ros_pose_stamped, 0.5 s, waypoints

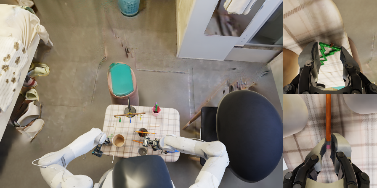R 315 -77 14, 5 46 -89, 98 -17 -3, 7. L 323 280 12, 7 -3 -100, 33 94 -1, 38. Camera 77 6 1433, 42 2 -91, 7 -100 2
right_pose: {position: {x: 0.3152, y: -0.0772, z: 0.0136}, orientation: {x: -0.746, y: -0.622, z: -0.170, w: 0.165}}
right_gripper: {position: 0.0066}
left_pose: {position: {x: 0.3227, y: 0.2795, z: 0.0123}, orientation: {x: 0.166, y: 0.985, z: -0.009, w: 0.036}}
left_gripper: {position: 0.0377}

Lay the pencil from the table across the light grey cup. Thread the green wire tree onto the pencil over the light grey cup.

right_pose: {position: {x: 0.3152, y: -0.0772, z: 0.0136}, orientation: {x: -0.746, y: -0.622, z: -0.171, w: 0.166}}
right_gripper: {position: 0.0000}
left_pose: {position: {x: 0.3141, y: 0.2879, z: 0.0451}, orientation: {x: 0.169, y: 0.985, z: -0.011, w: 0.036}}
left_gripper: {position: 0.0000}
